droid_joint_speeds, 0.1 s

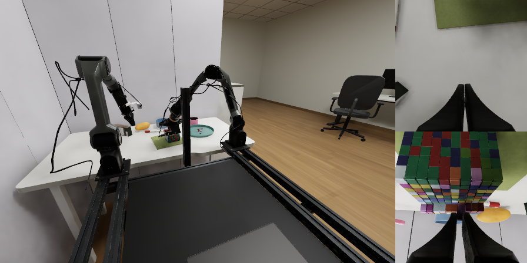R joints 67 113 -56 -81 41 -54, 285 4 89, 71 9 -70, -12 99 0, 6. L joints -4 101 -65 -16 60 90, 314 219 135, 0 -26 -97, -100 -5 2, 0. Camera -613 165 442, 85 -34 -39, -37 -93 0

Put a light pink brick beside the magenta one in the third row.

[0.00, -0.01, 0.00, 0.01, 0.00, -0.01, 0.97, 0.00, 0.00, 0.00, 0.00, 0.00, 0.00, 1.00]
